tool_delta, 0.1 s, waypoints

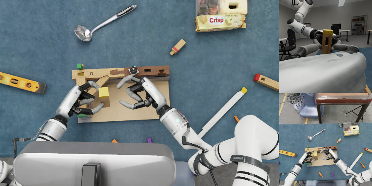R -57 889 132, -98 -14 -12, -13 8 99, 36, tips 4 97 120, -9 129 148, -17 78 93, -35 75 87, -51 83 81. L -117 911 124, 99 8 12, -13 18 98, 27, tips -2 89 120, 19 116 149, 18 81 75, 34 84 74, 51 87 68. Camera 1136, 0 99 15, 100 0 0

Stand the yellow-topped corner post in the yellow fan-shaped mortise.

R501499487500502500506t500500500i500499500m500500500r500500500l500500500 L505514490499502501473t500500501i500500500m500500500r500500500l500500500
